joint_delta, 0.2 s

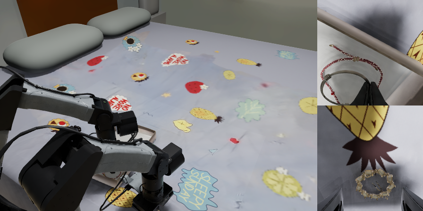R joints -12 87 49 -50 -1 -94, 241 -247 292, 4 2 -100, 99 -15 4, 62. L joints -39 116 87 -60 3 16, 292 -48 305, -2 -6 -100, -82 -57 5, 4. Camera -119 -486 976, 70 43 -57, 52 -85 0

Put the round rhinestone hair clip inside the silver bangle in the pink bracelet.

R499508479537488494501 L500512479524500498496
